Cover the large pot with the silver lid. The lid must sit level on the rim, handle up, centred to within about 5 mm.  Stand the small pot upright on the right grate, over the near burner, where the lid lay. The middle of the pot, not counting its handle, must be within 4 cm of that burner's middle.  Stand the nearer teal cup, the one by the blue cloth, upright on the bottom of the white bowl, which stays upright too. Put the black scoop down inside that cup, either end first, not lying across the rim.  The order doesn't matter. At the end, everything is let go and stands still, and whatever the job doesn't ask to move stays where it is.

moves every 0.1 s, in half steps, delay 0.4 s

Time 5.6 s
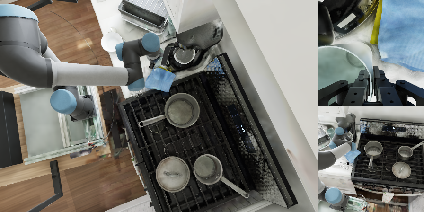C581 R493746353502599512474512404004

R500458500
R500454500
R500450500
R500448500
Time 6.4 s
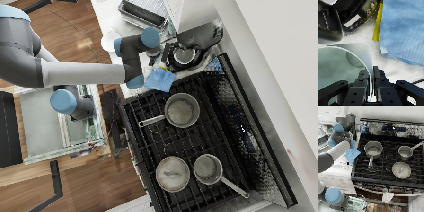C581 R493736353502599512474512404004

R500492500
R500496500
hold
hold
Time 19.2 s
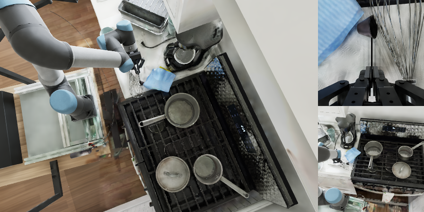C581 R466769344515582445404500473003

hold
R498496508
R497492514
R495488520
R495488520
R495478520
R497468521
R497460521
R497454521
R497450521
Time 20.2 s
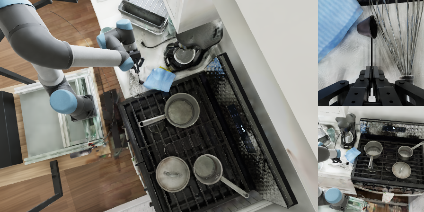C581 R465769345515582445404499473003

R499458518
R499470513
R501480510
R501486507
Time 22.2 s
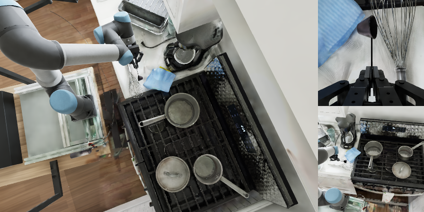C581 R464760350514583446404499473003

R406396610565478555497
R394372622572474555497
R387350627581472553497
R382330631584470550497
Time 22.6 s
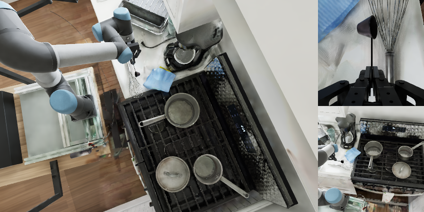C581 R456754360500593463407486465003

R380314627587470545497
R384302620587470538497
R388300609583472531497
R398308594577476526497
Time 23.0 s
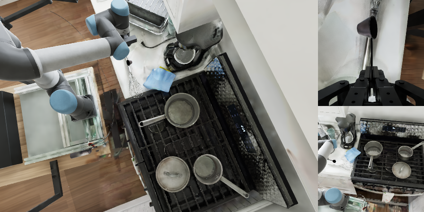C581 R443737375481598492416480449003

R410324578569480521497
R426352562558484515497
R448388544542488510497
R466428527528492507497
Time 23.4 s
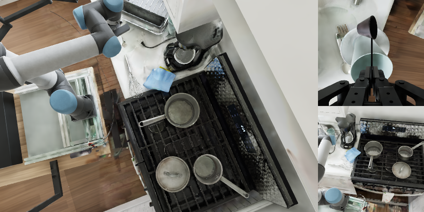C581 R430717387467592519425487435003

R482458515517496503497
R492478507508498502497
R499490502
R500496500
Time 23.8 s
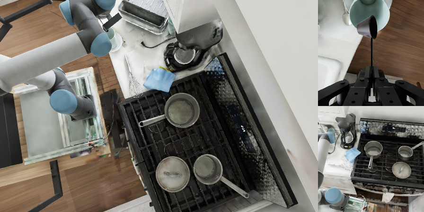C581 R422700394460584537430498429003

hold
hold
hold
R506520501
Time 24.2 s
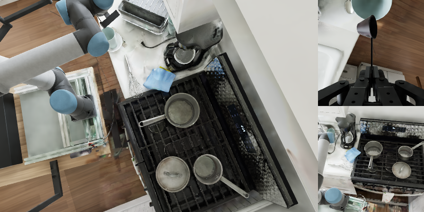C581 R421698395459582540430500428003

R512570507
R517636510
R516702509
R503740502
R490742494
R481702489
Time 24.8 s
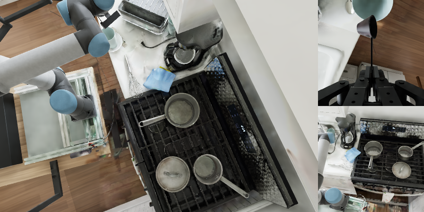C581 R422702396459582540430500428003

R481640489
R484586491
R490548494
R493526496
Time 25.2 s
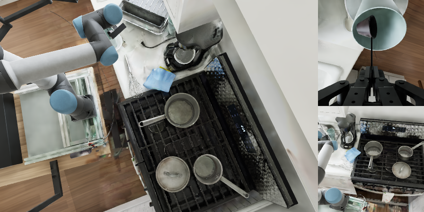C581 R423731396459582540430500428003

R495514497
R497508498
R497504498
hold
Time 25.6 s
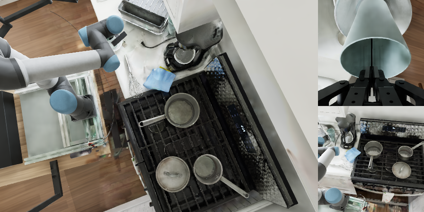C581 R421738395459582540430500428003

hold
hold
hold
hold
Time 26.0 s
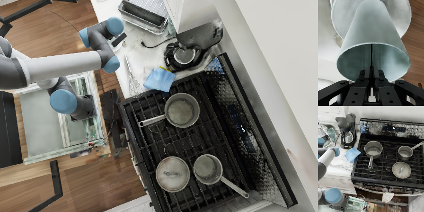C581 R421740395459582540430500428003

R502496501
R501496503
R501496503
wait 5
R500512500
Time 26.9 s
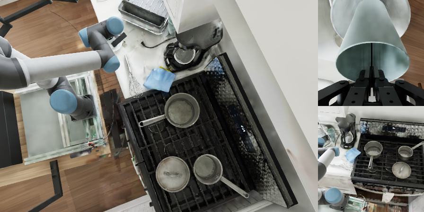C581 R421739395459582540430500428003

R501524498
R501536498
R499538497
R499536497
R499530497
R498522499500500500514
R499516497500500500509
R499512497500500500509
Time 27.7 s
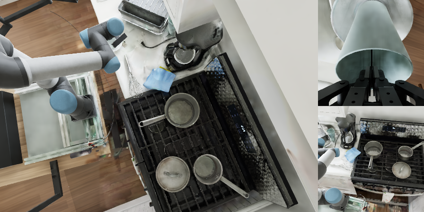C581 R421743395459582540430500428003

R499508497499500502509
R498508496
R498506496
R499506497
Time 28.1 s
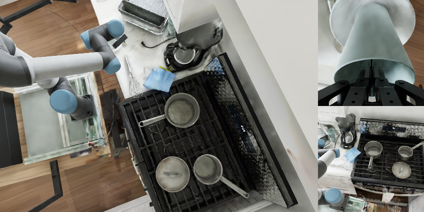C581 R421745395459582540430501428012

R498504499
hold
hold
hold
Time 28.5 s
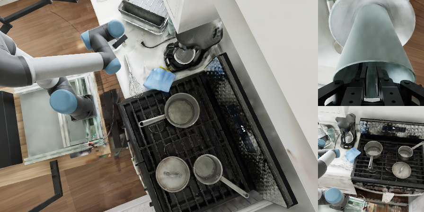C581 R421745395459582540430500428012

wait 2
R504488498
R506476494
R508464493
R511456493
R512452491
R514450492
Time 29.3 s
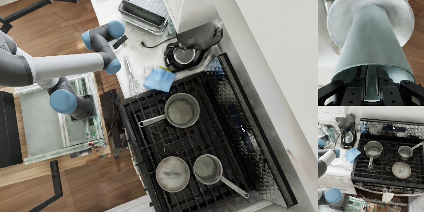C581 R421745395458582539430499428012

R511458493
R513458494501500498530
R513456494501500498530
R514454492501500498530
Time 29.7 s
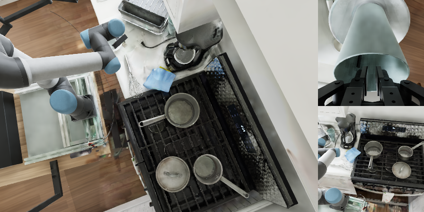C581 R422741394458582539430499428012

R511464493501500498530
R509474496501500498519
R506482497
R504488500
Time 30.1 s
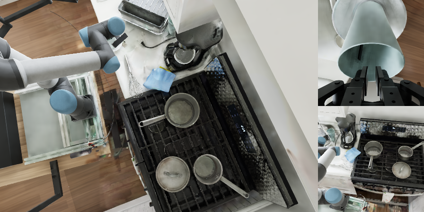C581 R423736393458582539430499428023

R504492500
R504494500
R504494500
R502496501
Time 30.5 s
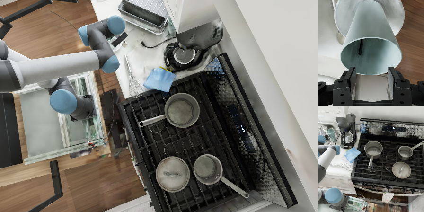C581 R423734392458582540430499428041

hold
hold
hold
hold
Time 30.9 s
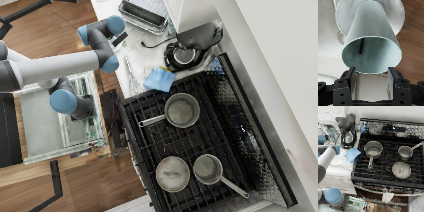C581 R424733392458582540430499428041

hold
R508502498501500498500
R529500493501498494500
R564500484502494488500
R607498469503490479500
R652496451502486471500
R695494429500480463500
R730490403499476458500
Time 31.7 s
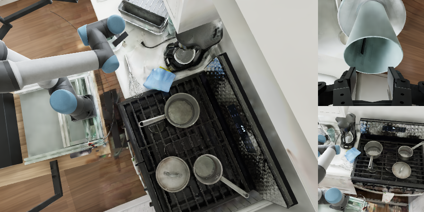C581 R426732392460582540431501428041

R685492417498480467500
R704490392495478465500
R718490364491474463500
R676492384492478470500
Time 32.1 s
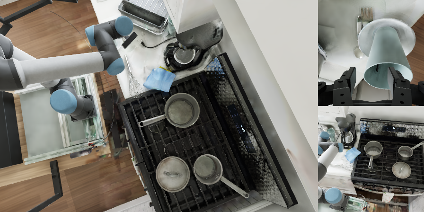C581 R448731384470587538437512423041

R697490352488474468500
R711486318485472466500
R669490348487476474500
R682486313484472472500
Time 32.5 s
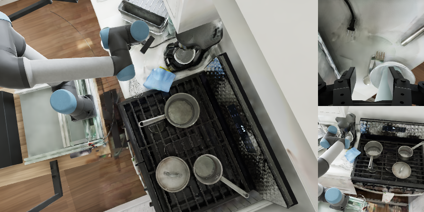C581 R470730373479592534446518418041

R683484282479470472500
R643488321482476478500
R647484289480474479500
R642482270476472482500
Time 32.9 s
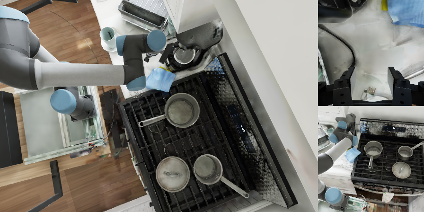C581 R495728351489596526460520411041

R608486313480478486500
R606484293478476490500
R596484286477476492500
R589484279476476493500
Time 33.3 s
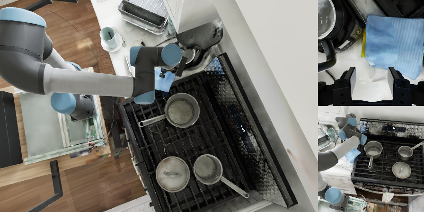C581 R513726327496598517472515405041

R576484285478476494500
R558486312481480496500
R540492357487484499500
R524496405491490500500
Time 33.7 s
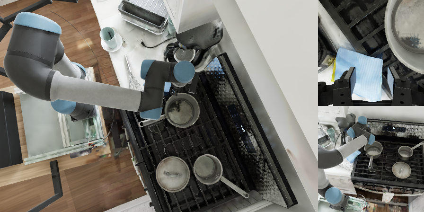C581 R524724305499600509481508402041

R513500445495494502500
R507502472
R503504486
R501504494
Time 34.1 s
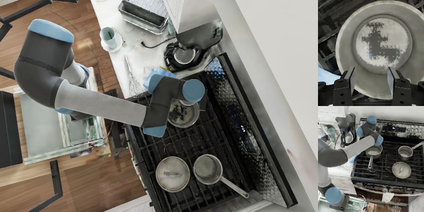C581 R531722284501600501489501401041

R500504496
R499504497
R499504497
hold
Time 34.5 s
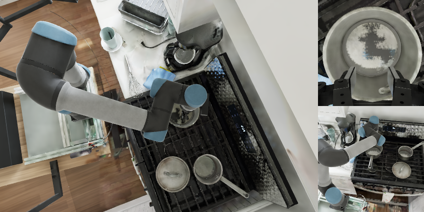C581 R532721281501600500490500401041

hold
hold
hold
hold
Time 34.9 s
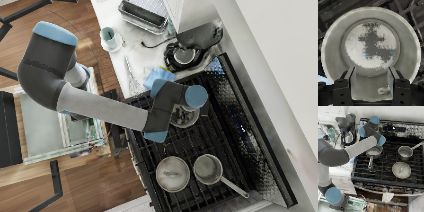C581 R532722280500600500490500401041

R503504479
R512520415
R518542322
R516568220
R512560252
R489576190
R485558266
R459572215
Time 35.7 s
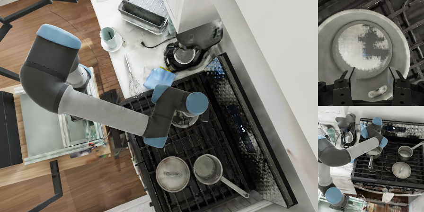C581 R533725268500600500490500401041

R464554284
R441566248
R451550311
R436554301
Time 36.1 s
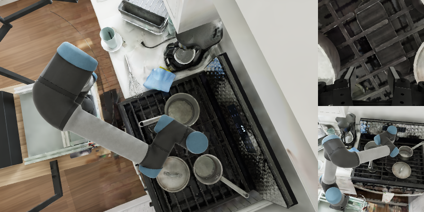C581 R533733234500600500490500401041

R440546330
R454534375
R470522419
R483512456
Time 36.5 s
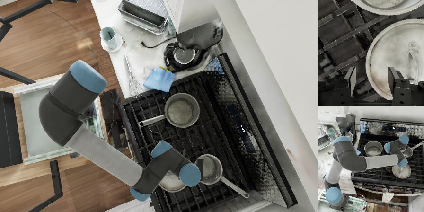C581 R527741208500600500490500401041

R494506478
R497502489
R500500496
hold
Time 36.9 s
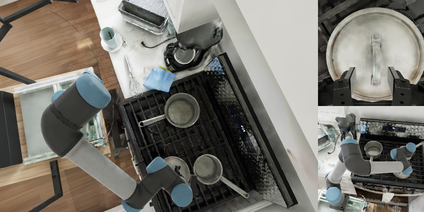C581 R521745193500600500490500401041

hold
hold
hold
R501518503
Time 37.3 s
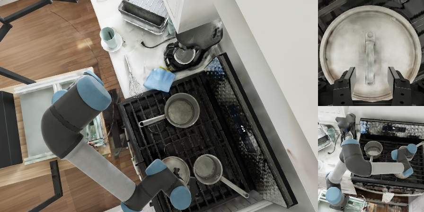C581 R521745192500600500490500401041

R500554504500496500500
R500572504
R499566506
R499548506
R499530506
R499516506
R499510506
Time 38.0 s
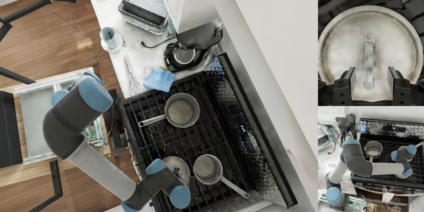C581 R521751192500600500491500400041

R499506506
R499504506
R500502504
hold
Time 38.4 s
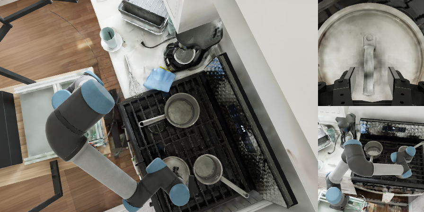C581 R521753192500600500491500400041

hold
R500500500500498500460
R500500500500498500460
R500500500500498500460
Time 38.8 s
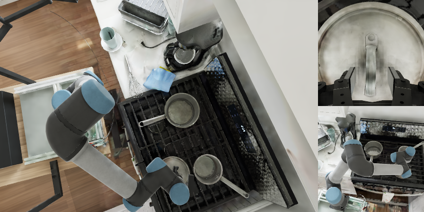C581 R521754193500600500492500400041

hold
R501500498500500500470
R501500498500500500485
R499500497500500500489
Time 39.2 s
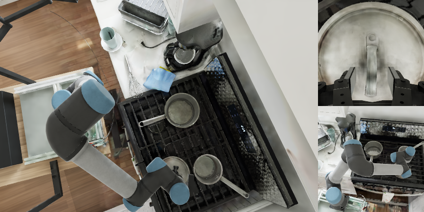C581 R521754193500600500492500400030

R499500497500500500489
R498500499500500500489
R500500500
R500500500
